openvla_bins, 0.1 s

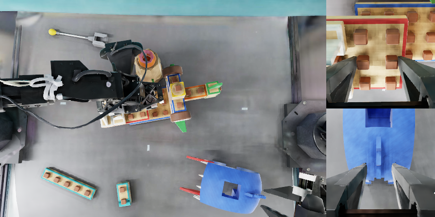R 227 196 504, -52 -2 86, 22 -97 11, 27. L -76 -13 634, 0 12 99, 98 -18 3, 45. Camera 721, 0 -12 -99

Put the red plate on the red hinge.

128 128 128 128 128 128 104 128 128 129 128 128 128 0
